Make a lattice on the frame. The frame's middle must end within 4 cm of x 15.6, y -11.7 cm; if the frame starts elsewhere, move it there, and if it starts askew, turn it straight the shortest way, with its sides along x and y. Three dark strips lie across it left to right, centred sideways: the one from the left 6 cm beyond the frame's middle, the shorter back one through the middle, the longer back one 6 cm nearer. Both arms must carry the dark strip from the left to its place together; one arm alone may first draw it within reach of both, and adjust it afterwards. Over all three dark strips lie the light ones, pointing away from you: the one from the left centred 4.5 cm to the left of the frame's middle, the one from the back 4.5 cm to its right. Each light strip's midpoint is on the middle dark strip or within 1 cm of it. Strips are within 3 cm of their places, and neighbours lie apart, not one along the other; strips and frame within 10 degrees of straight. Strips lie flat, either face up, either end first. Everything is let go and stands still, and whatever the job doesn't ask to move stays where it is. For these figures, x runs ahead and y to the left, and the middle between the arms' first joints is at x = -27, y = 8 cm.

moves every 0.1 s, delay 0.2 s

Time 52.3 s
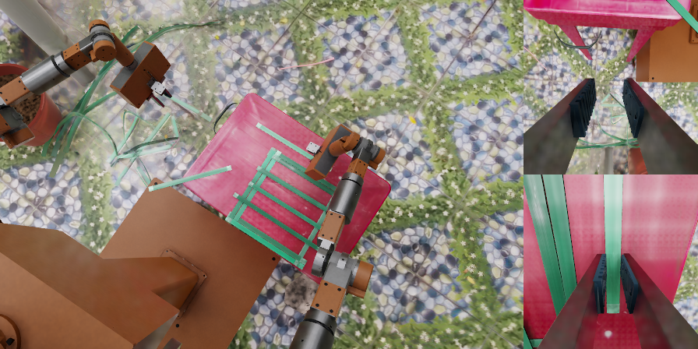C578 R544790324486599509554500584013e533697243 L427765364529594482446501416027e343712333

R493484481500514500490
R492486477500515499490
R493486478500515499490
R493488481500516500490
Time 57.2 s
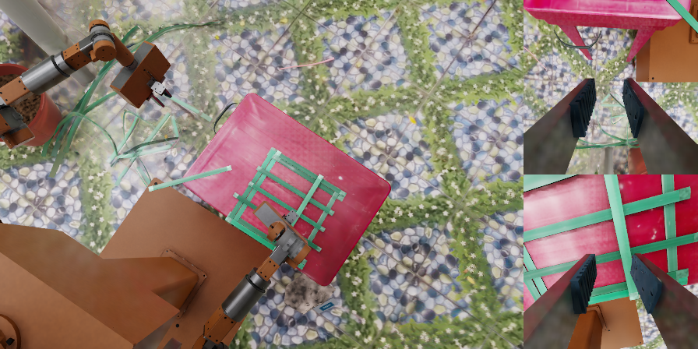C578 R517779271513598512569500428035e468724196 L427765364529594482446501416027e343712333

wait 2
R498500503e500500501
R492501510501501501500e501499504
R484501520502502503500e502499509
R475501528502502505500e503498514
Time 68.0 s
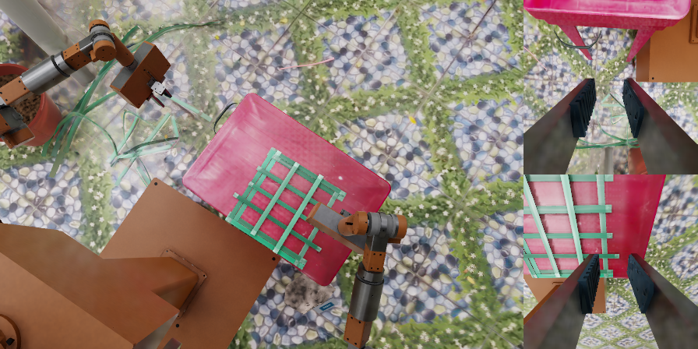C578 R547755264500600500584500446028e552714194 L427765364529594482446501416027e343712333

hold
hold
hold
hold
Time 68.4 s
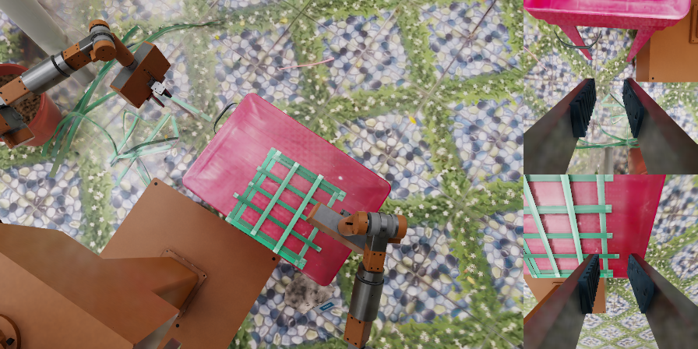C578 R547755264500600500584500446028e552714194 L427765364529594482446501416027e343712333

done
